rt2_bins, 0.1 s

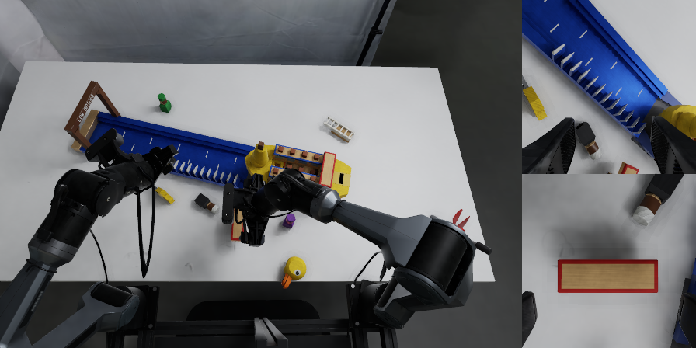R 192 21 105, 1 35 -94, 100 -4 0, 99. L 271 203 228, 55 -19 -81, 39 -80 45, 53. Camera -6 2 851, 38 -2 -92, -1 -100 2

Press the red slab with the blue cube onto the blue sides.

0 128 128 128 128 128 128 0 128 129 129 127 126 129 119
